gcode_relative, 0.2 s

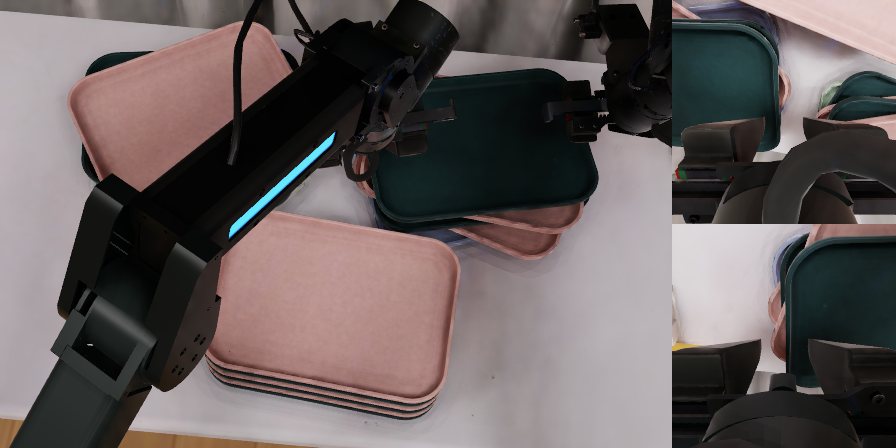R 517 -289 97, 31 12 -94, -14 99 7, 39. L 489 -45 98, 36 -1 -93, -16 99 -7, 39. Camera 0 1 898, 44 -2 -90, 1 -100 3

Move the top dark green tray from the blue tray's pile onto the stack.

T1 G91 G1 X-0.2 Y0.5 Z-0.1 A0.2 B0.0 C0.1 S40.0
T2 G91 G1 X-0.9 Y-0.7 Z-1.0 A-0.2 B0.0 C-0.4 S39.7
